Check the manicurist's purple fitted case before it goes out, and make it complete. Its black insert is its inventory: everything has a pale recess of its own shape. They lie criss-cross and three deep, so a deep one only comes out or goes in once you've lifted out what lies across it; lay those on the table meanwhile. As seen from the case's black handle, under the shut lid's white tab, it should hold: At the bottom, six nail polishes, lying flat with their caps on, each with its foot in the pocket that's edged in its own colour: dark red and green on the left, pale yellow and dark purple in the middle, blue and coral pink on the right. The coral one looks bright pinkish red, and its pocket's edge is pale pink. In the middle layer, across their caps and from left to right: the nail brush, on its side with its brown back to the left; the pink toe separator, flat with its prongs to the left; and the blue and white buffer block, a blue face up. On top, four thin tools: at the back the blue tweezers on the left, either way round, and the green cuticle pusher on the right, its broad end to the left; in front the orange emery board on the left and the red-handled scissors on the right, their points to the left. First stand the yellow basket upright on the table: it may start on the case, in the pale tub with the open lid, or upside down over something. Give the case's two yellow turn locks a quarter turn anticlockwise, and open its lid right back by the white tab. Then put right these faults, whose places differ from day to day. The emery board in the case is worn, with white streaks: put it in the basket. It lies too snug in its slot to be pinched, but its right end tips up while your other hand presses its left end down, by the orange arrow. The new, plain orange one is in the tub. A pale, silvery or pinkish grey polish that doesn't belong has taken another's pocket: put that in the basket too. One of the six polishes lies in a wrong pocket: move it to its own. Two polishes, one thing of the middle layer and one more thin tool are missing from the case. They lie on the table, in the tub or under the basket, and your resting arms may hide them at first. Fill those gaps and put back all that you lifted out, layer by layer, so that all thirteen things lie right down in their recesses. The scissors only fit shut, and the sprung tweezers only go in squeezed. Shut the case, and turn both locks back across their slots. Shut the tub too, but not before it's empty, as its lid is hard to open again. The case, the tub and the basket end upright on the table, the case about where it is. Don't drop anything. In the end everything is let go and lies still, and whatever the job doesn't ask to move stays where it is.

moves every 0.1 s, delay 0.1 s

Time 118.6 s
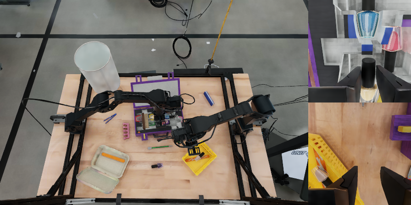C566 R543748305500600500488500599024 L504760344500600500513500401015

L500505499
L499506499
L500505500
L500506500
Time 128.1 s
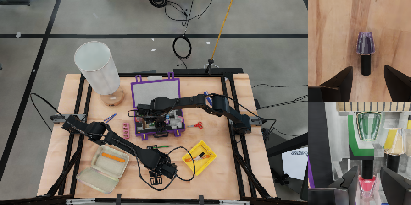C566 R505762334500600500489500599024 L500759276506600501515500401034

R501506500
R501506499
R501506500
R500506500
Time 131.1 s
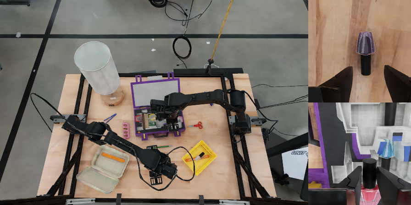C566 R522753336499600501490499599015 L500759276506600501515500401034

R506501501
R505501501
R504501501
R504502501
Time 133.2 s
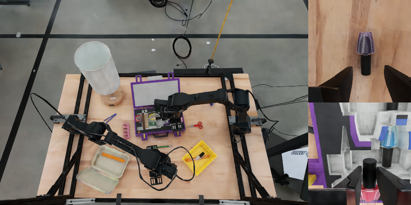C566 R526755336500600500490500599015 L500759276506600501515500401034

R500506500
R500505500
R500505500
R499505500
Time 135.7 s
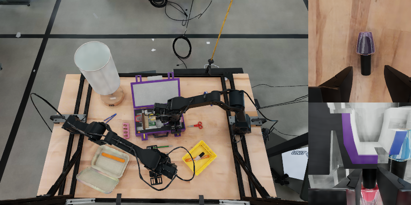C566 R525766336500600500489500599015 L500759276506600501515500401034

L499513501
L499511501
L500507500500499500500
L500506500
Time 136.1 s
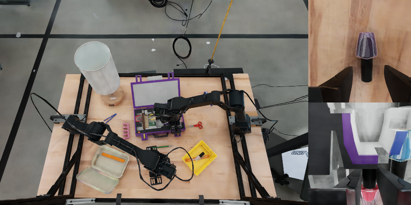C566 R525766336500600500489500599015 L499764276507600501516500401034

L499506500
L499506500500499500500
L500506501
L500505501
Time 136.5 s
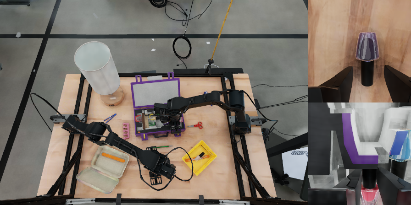C566 R525766336500600500489500599015 L499766276507600501517500401034

L500504500
L499502500
hold
hold
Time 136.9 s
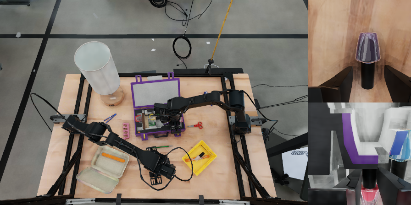C566 R525766336500600500489500599015 L499767276507600501517500401034

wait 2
R501500501500500500514 L500501501500499500466
R500500500500499500510 L500501500500499500466
R500500500500500500508 L500500500500500500478
L501499500500500500486
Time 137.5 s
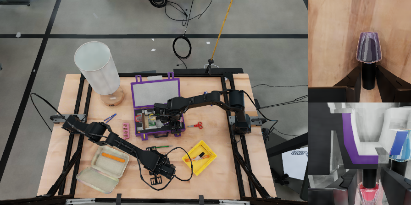C566 R525766336500600500489500599025 L499767276507600501518500402015

L500500500500500500486
L500500500500500500486
R501485500 L499496500
R501470500 L500490500
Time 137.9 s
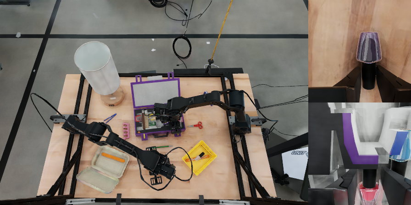C566 R525764336499600500489499599025 L499767276507600501518500402015

R500462500 L500487500
R509475505500505500519 L500479508
R517487511500511500519 L501472516
R522494514500514500512 L502468520500501500490
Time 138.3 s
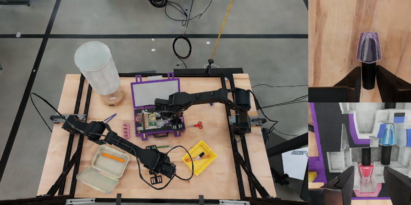C566 R528753338500600500495500600042 L499759279506600502518500402015

R522496515500514500487 L502476526
R523499516500514500486 L502483531
R521500514500513500491 L502489531500501500490
R520500513500513500500 L503494531
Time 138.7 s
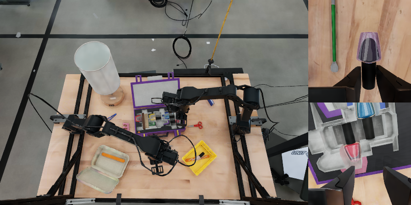C566 R537752344500600500515500599030 L501751290507600501517500401015

R520500514500513500500 L503499534
R521501514500513500500 L504500537500501500490
R514501509500508500500 L502500523
R514501509500508500500 L503499523
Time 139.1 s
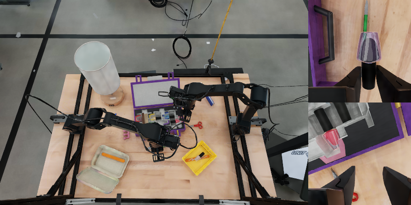C566 R544752349500600501531499595030 L502751303507600501515500401015

R517500511500510500500 L503500529501501500490
R521501514499513500500 L504500538
R514500509500509500500 L502500524
R518500511500511500500 L502500519
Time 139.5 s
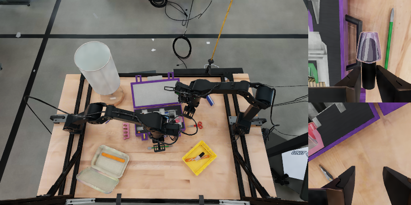C566 R551752353500600501544500590030 L504751314506600501515500401015

R526501516500515500500 L502500521500501500490
R520501514500512500500 L502500518
R519500513500512500500 L502499518
R525500517500516500500 L502499521
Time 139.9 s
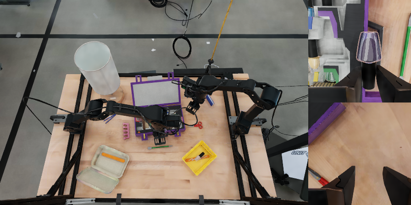C566 R560752359500600501561500580030 L505751322507600501514500401015

R521501514500512500500 L501500517500501500490
R520500513499512500500 L502504517
R525500516500515500500 L502507519
R521501513500513500500 L502506516
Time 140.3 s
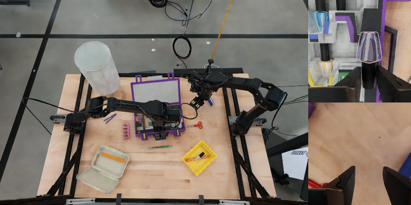C566 R568752365500600501574500568030 L505752329507600501514500401015

R518501511500511500500 L501504511
R519501513500512500500 L501503507
R521501514500513500500 L501502507
R512501507500507500500 L501502505
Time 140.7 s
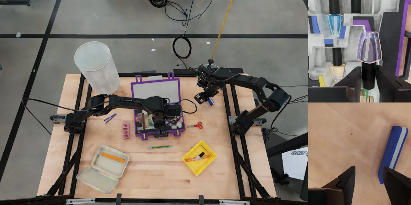C566 R576752370500600501584500555030 L506753333507600500514500401015

R509503505500505500500 L501502503
R509504506500506500500 L501502504
R510504507500507500500 L501501504501501500490
R507504505500505500500 L500501503
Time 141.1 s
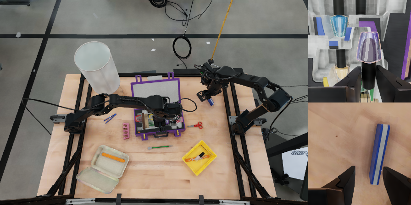C566 R579753372500600501588500548030 L506754334506600500513500401015

R506504503500504500500 L500500502
R505503502499503499500 L500501502
R505502502499503499500 L500501502
R504502503500503500500 L500501502
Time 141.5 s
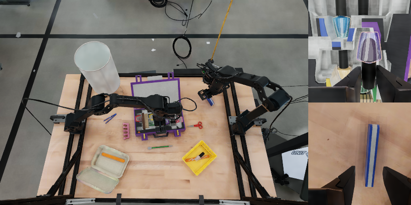C566 R582754373500600500590500543030 L506754335506600501513500401015

R504502503
R504502502500503500500 L500501502
R503501501
R502501500
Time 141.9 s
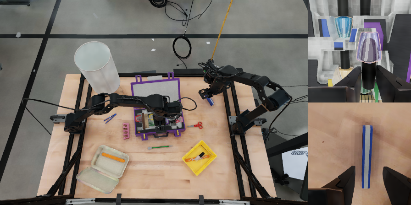C566 R583755374500600500591500541030 L506754336506600501513500401015

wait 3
L500502500
L501503501500500499490
L501504501
L501504501
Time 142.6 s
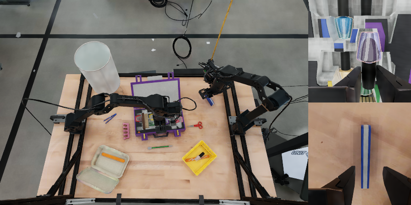C566 R583755374500600500591500540030 L506756336507600501513500401015

L500504500
L500505500
L500505500
L501504500
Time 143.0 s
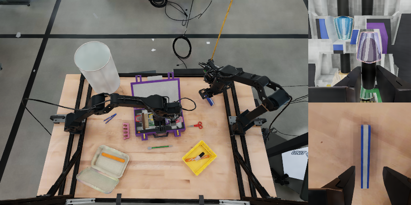C566 R583755374500600500591500540030 L506757336507600501513500401015

L501504500
L500505500
L500505500
L500505500
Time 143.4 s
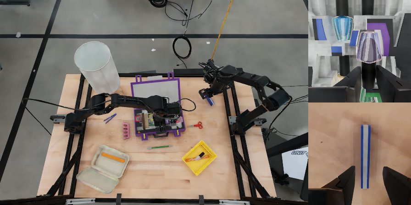C566 R583755374500600500591500540030 L506759336507600501513500401015

L500505500
L500505500
L500505500
L500505500
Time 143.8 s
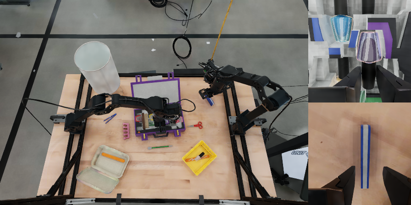C566 R583755374500600500591500540030 L506761336507600501513500401015

L501505500
L500505500
L500505500
L500505500
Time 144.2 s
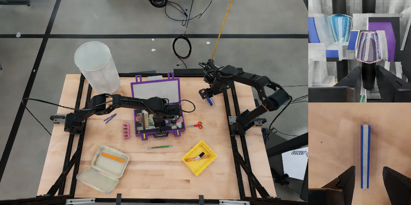C566 R583755374500600500591500540030 L506764336507600501513500401015

L500505500
L501505500
L501505500
L501505500
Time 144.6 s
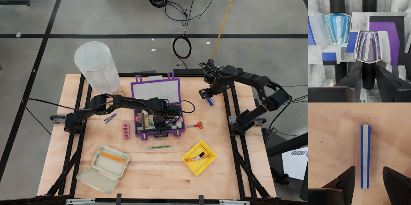C566 R583755374500600500591500540030 L506765336507600501513500401015

L500502500
hold
hold
hold
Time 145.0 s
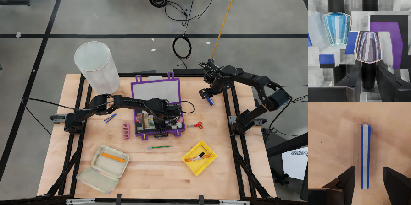C566 R583755374500600500591500540030 L506766336507600501513500401015

hold
R497509499
R493517499
R492517498
R493513498
R492506497
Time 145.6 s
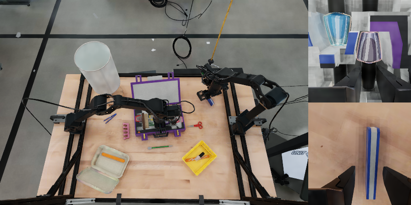C566 R580761374500600501591500541030 L506766336507600501513500401015

R490500496
R492498497
R494499497500500500520
R495498498500500500520
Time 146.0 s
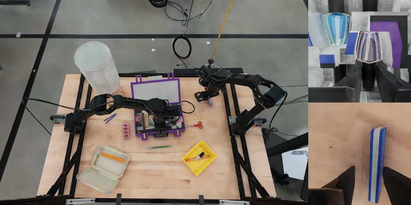C566 R577761372500600501591500541037 L506766336507600501513500401015

R495497498500500500512
R496498499
R499498500
R500497500
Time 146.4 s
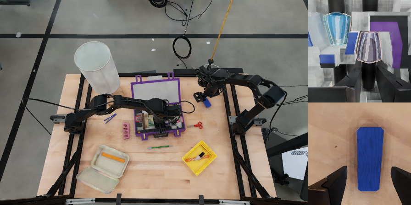C566 R576760372500600500591499541049 L506766336507600501513500401015

R501496500
R501495502
R501497502
hold
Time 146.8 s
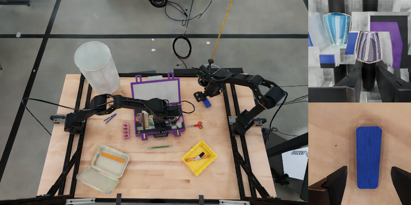C566 R577759372501600500592499540049 L506766336507600501513500401015

hold
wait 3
R500506500
R499512500
R500514500
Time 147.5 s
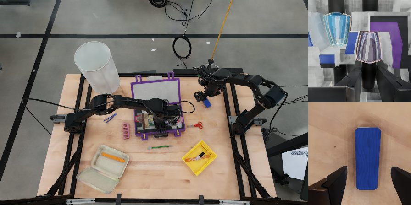C566 R577761372500600501592500540049 L506766336507600501513500401015

R500511500
R500509500
R500507499
R500506499
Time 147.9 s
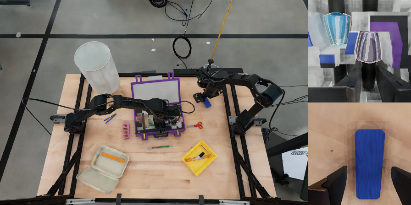C566 R576764372500600501592500540049 L506766336507600501513500401015

R501506500
R501506500
R500506499
R500504499
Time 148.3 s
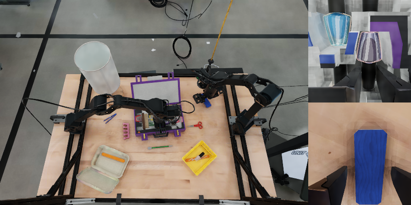C566 R576766372500600501592500540049 L506766336507600501513500401015

R500502499
hold
hold
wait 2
R501500500500500501460 L500500500500500500514
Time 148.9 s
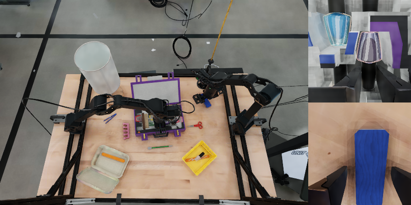C566 R576767372500600501591499540049 L506766336507600501513500401015

R501500500500500501460 L500501499499501500511
R500500500500500500463 L500500500500500500509
R500500500500499500468
R499500500500500500468
